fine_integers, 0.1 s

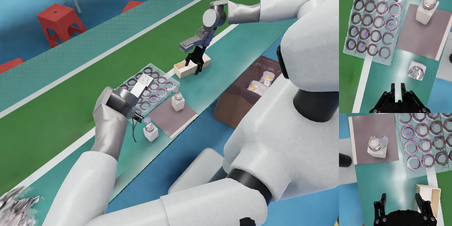R 466 -232 149, 7 32 -95, 99 -15 2, 69. L 438 170 173, 27 -29 -92, -94 -29 -18, 14. Camera 67 351 821, 37 -38 -85, -72 -70 0
46628,-23162,14893,-22102,-19004,-3900,6922,43759,16956,17270,23947,-18277,6050,1358

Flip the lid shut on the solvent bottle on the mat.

44890,-16763,15357,-22483,-17796,-4578,7020,42674,29601,13743,20986,-22592,3496,1412
